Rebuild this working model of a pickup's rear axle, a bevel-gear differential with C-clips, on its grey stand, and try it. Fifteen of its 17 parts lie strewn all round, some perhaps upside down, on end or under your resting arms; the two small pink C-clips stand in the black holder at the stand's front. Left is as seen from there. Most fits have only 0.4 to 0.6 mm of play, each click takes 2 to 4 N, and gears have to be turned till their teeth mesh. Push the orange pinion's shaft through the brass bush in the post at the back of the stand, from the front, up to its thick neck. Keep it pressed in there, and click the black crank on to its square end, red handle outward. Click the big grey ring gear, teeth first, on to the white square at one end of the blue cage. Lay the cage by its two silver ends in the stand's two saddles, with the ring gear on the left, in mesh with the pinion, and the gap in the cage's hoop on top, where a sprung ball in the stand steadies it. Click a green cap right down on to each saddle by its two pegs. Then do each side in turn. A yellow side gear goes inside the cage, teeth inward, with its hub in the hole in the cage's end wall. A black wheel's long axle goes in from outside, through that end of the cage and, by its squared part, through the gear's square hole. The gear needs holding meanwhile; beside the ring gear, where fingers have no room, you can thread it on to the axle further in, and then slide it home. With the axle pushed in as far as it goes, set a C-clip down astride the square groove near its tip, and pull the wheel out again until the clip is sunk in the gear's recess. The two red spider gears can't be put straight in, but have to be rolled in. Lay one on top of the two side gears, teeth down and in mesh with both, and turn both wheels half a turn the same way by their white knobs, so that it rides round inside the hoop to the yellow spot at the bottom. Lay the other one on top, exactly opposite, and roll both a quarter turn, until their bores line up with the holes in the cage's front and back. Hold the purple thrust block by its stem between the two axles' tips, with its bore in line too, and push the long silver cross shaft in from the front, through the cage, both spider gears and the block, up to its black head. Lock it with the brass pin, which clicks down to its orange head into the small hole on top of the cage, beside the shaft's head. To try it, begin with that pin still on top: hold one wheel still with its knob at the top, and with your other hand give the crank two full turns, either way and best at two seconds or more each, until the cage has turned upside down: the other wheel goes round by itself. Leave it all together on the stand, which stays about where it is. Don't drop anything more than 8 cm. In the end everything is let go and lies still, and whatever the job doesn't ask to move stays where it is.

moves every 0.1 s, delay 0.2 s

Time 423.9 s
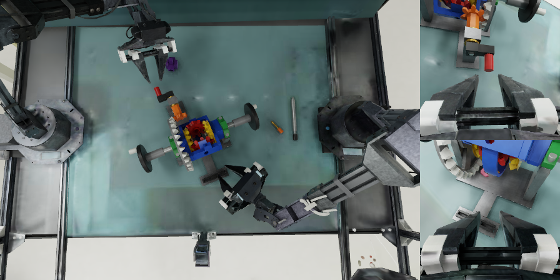C581 R512686258439557555568501573031 L463674322513562423411473463030

L502493498
L502494499
L501495500
L501496500
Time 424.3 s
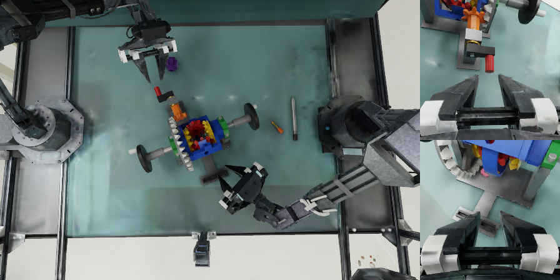C581 R512686258439557555568501574031 L464673322514561422411474463030

L500496500
L500497500
hold
hold
